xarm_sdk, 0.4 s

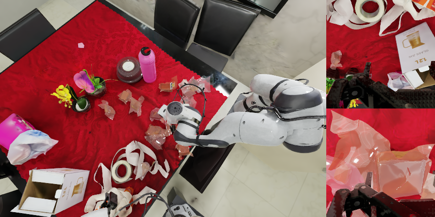R 343 -12 37, 0 -1 -100, -70 71 0, 88. L 347 463 387, 45 1 -89, -2 100 0, 87. Camera 255 200 1022, 19 -26 -95, -80 -60 0
right.set_servo_cartesian([343.3, -12.1, 37.3, -179.8, -0.4, -135.5])
right.set_gripper_position(850)
left.set_servo_cartesian([346.7, 463.0, 386.7, 180.0, 26.9, -178.8])
left.set_gripper_position(846)

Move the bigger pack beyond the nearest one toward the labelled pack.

right.set_servo_cartesian([345.3, -11.1, 21.5, -179.9, -0.2, -135.6])
